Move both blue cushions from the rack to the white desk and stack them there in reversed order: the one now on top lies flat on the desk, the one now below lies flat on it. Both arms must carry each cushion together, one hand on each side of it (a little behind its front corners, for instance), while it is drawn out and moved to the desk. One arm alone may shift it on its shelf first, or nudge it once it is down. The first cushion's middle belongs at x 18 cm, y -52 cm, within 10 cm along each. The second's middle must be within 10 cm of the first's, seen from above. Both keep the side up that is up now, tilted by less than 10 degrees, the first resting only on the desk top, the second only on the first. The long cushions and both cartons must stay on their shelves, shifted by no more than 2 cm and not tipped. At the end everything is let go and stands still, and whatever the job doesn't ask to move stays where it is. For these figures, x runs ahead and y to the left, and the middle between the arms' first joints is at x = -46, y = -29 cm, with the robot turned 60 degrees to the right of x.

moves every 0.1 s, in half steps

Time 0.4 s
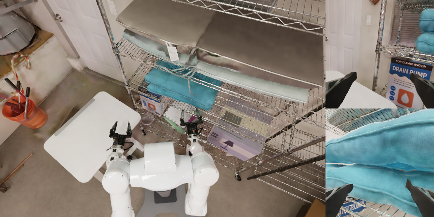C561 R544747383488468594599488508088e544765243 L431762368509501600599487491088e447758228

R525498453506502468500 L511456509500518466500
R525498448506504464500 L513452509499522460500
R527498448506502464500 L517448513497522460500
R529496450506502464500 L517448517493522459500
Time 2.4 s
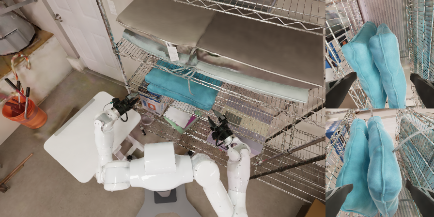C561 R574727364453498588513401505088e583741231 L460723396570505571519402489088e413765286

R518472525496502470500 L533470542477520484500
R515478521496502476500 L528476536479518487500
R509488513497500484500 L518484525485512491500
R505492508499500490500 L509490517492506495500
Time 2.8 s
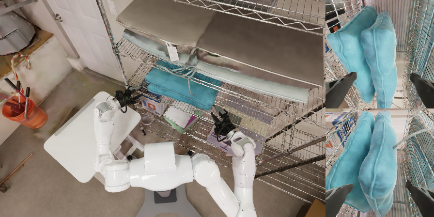C561 R576721369454508588495400507088e592738236 L466718403579508560508400502088e409758300

R506500504 L503498508
hold
R502504500
hold
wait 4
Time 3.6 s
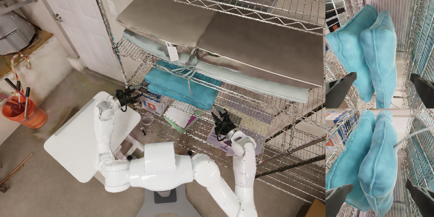C561 R577721369454510588493400507088e593737237 L467718404580508560508400503088e409757302

hold
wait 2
R495502510
R491502519
R480502535
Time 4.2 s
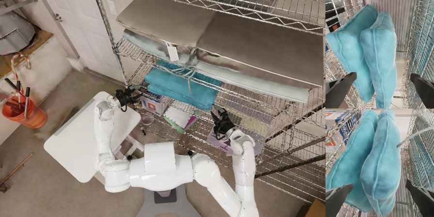C561 R576722372455511588493401509088e595737239 L467718404580508560508400503088e409757302

R475500547
R473498546
R475498543
R480498535
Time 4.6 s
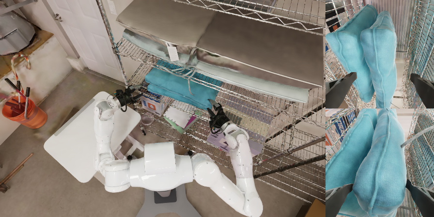C561 R571724381455511588493401509088e601736247 L467718404580508560508400503088e409757302

R484496529
R489494519
R493496512
R498496506
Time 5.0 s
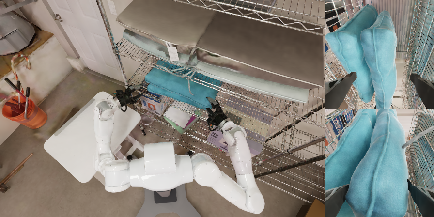C561 R569724384454510588493401508088e604736250 L467718404580508560508400503088e409757302

R498496504
R500496502
hold
R500496500500498500460
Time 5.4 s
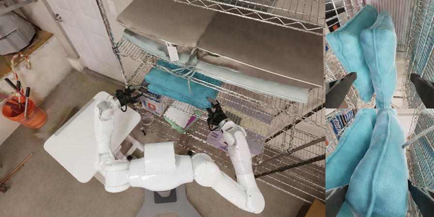C561 R569724385454511588493401508088e604736250 L467718404580508560508400503088e409757302

R498496500500498500460
R498496502502500502460
R498496502502500502460
R498494500502500500460
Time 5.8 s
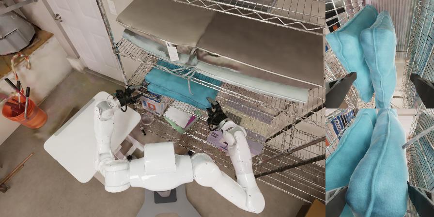C561 R569724385454511588493401509080e604736251 L467718404580508560508400503088e409757302

R498494500502500500460
R498494500
R498494500
R504494502
R510494503
R526494508502498502490
R537494512
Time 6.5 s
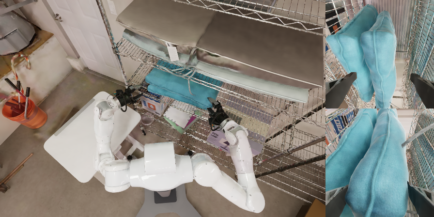C561 R571724385453511587493401508080e605736251 L467718404580508560508400503088e409757302

R553494519502498500490
R563494522
R570494529500500500490
R570496531
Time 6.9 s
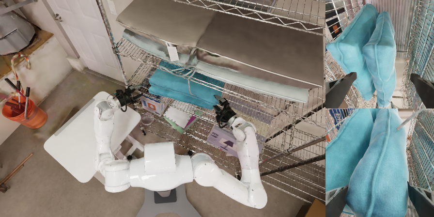C561 R581724389450511586493401508080e608734255 L467718404580508560508400503088e409757302

R570496535500500500490e518496537
R568498534502498502490e517494541
R566498538
R564498540500500502490
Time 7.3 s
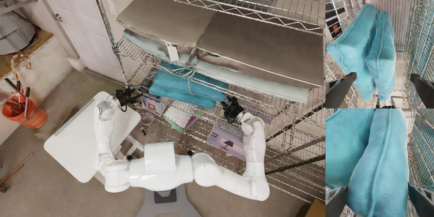C561 R595723397448510585493401508080e612730265 L467718404580508560508400503088e409757302

R559498542
R557498542500500500490
R548498537
R540498533500500500490
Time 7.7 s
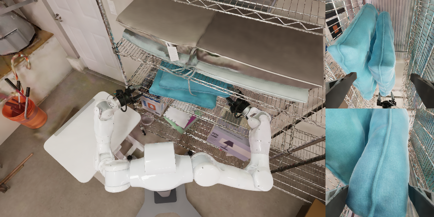C561 R604723404447511584492401508080e616725273 L467718404580508560508400503088e409757302

R527498522
R519498513
R510498507
R506496502
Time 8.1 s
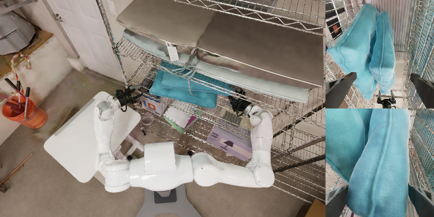C561 R607724407447511584492401508080e617722276 L467718404580508560508400503088e409757302

R504496502
R504496502
R504496500
R502496500
R502496500
R502496500
R502496500
R502496500
R502496502
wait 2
L512502503498502500500
L522504507
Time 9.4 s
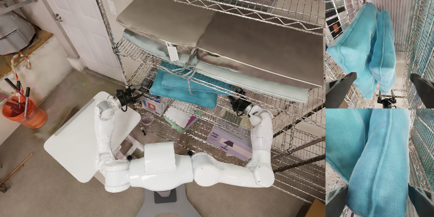C561 R607724407447511584492401508080e617722276 L468718405580509559508400504088e410757303

L543506517498504500500
L561510524498506500500
L572510529498506500500
L572510533498506500500
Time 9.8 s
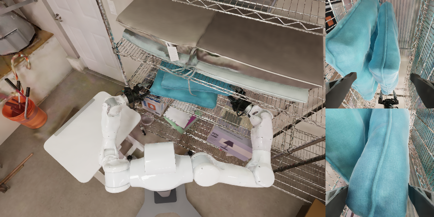C561 R607724407447511584492401508080e617722276 L481720410582510556509401505088e416757309

L572508533498506500500
L572510535498506500500
L568508536
L562508536
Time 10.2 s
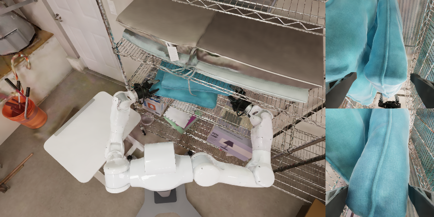C561 R607723407447511584492401508080e617722276 L495722417584511553509401505088e424756317

L554506532
L546504529
L535504522
L529504518
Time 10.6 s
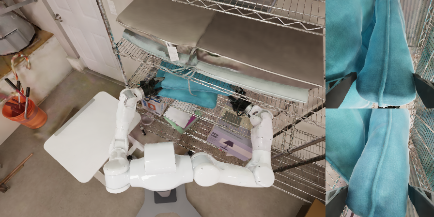C561 R607723407447511584492401508080e617722276 L503723423584510553509401505088e430754322

Re502488500 L519504513
Re502488500 L514506507
R496500498 L508506503
R496502498 L506504500
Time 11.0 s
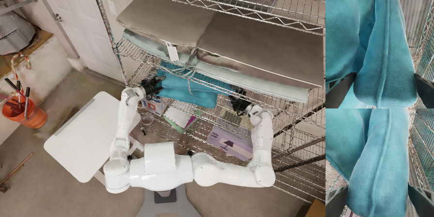C561 R608723407448511585492401508080e617721276 L505723424584510553509401505088e432754323

R496502498 L504504500
R496502498 L504504498
R496504498 L504504498500500500460
R496504498 L504502498500500500460
R496504498 L504500498500500500460
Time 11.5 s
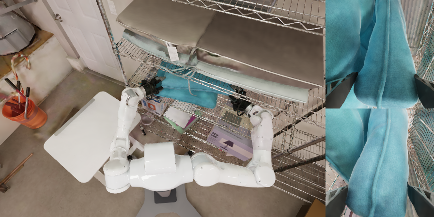C561 R608723407447510584492401507079e617721276 L505724424584511553509401505084e432754323

R496504498 L504500498500500500460
R496506498 L504500498500500498460
R496506498 L504500496500502498460
R496506498 L504500496
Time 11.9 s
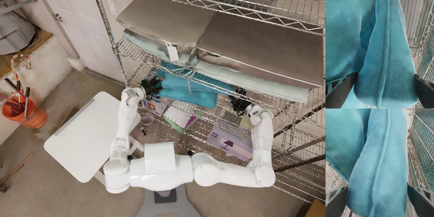C561 R608722407447510585492401507078e617721276 L505724424584510554509401505083e432754323

R496506498 L504498496
R496506498 L503498492500500500490
R494506498498496500490 L503498488500498500490
R492504495 L498498474500494500490
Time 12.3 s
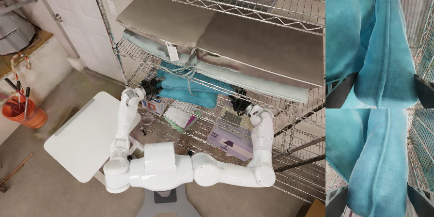C561 R608722407447510584493401507078e617721276 L505723423583510555509401506083e431755321

R490504495 L494498464500492500490
R490504493 L493498451500492500490
R490506493498496500490 L493498445500490500490
R488508493 L494500443500490500490
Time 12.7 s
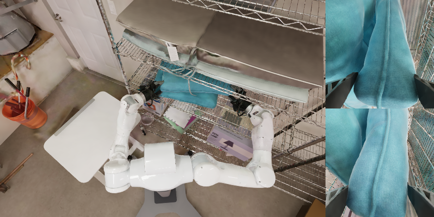C561 R606721406446509583493400506078e617721276 L502722415579510561508401506083e430760315

R488510493 L494500443500490500490
R488510493498496500490 L496502442500490500490
R488512493 L498502442500490500490
R490514493 L500504444500490500490
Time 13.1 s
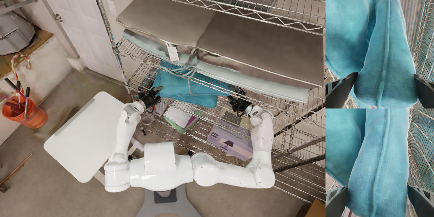C561 R605721405444509582493400506078e617722275 L500722404572510568507401507083e429766304

R488516493496496498490 L500506444500490500490
R490516493 L501506452500492500490
R492516495 L503504458500494500490
R494516496 L506504470e512512475
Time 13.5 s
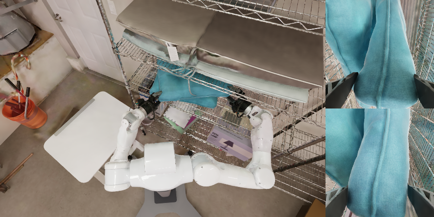C561 R603721404443509582493400506078e617722274 L499723396567510573507400507083e429769296

R496516498 L507502478498500500490e511508485
R496514498e502490500 L507502488
R496514500e502490500 L505502492
R496514500 L504502494500500500514
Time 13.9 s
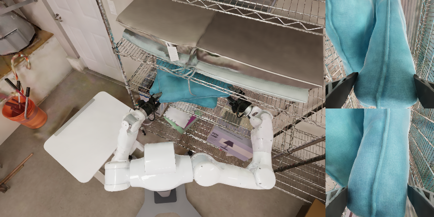C561 R604721403443509582493400506077e617721274 L499723394567510574507401508082e430770295

R496512500 L504500496500500500506
R496512500 L506500496500502500505
R496512500 L504500498
R496512500 L504500498
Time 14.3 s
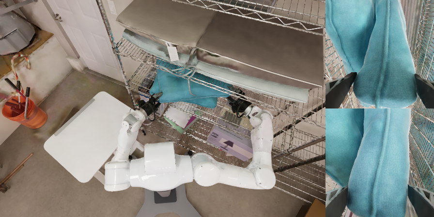C561 R603721403443509582493400506078e617721274 L500723394567510574507401507087e430770294

R496512500 L502500498
R496512500 L495500492
R496512500 L487500485
R498512498 L465498484500504500500
R502512498 L445496488500506500500
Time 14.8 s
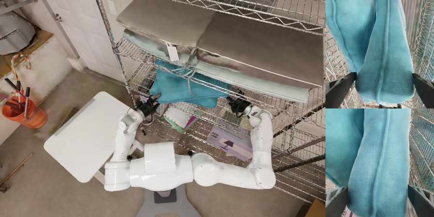C561 R602721403442509581492400506078e617721274 L497723391569510571507401508088e428770292

R504510498 L437494514502506500500
R504510500 L442494534502508500500
R504510500 L460494558500508500500
R506510498 L481494571500508500500
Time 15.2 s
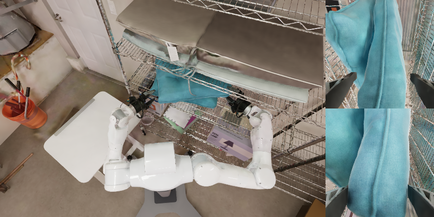C561 R602721403442509581492400506078e617721274 L487722399575510566508400506088e422766298

R506510498 L491494574500510500500
R506510500 L493494574500510500500
R504510500 L496494568500508498500
R504510498 L498496558500506498500
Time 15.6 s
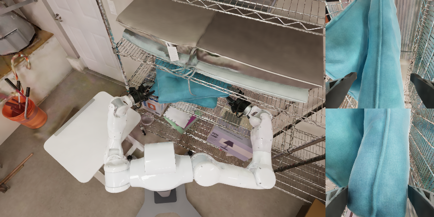C561 R602721403442509581492400506078e617721274 L486720413579509560508400505088e422760310

R506510498 L499498540
R506510498e502490500 L500498526500502500500
R506510500e502490500 L501500512
R506510500 L500500504
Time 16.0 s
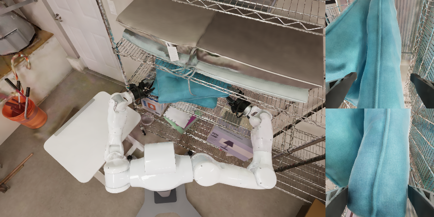C561 R602722403442509581493400506078e617720274 L486720417580509559508400505088e423757314

R506510500
R506510500
R506510500
R506510500
R506508500
R504508500
R504508498
R504506498
R504506500
R504506500
R504506498
R504506498
R504506500
R504506500
R504506500
R504506500 L506500504
R504506498 L512502507
R502506498 L521504511498500498500
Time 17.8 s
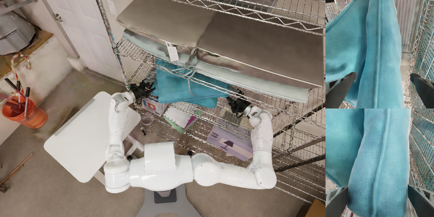C561 R602722403442510581492400506078e617720274 L488721418580509559508400504088e424758315

R502504500 L527504516
R502504500 L529504518
R502504500 L529504518498500500500
R502504500 L529504518
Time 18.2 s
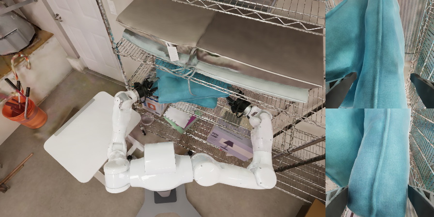C561 R602722403442510581492400506078e617720274 L494722421580509559507400505088e428757318

R502504500 L529502516
R502504500500500500514 L529502516
R502504500500500500511 L531502516
R498498502500500500507 L529502516
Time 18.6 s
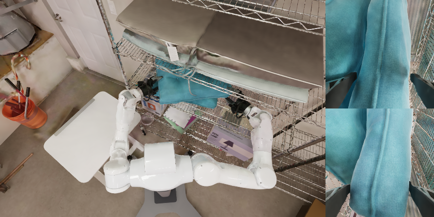C561 R603725403443512581491401508087e617720274 L499723424580510560508400506088e431756320

R494482506502500502500 L529496512
R492480507502502502500 L526496508
R490480507 L522494505
R488480505502500502500 L516492503
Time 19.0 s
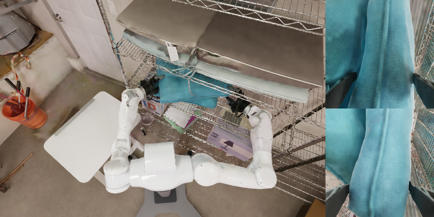C561 R604724405445513583491401510087e617720274 L503724427580510560508401506088e433755322

R490480507 L514492501
R486482505 L512492499
R486484501 L512492497
R486484499 L510492497
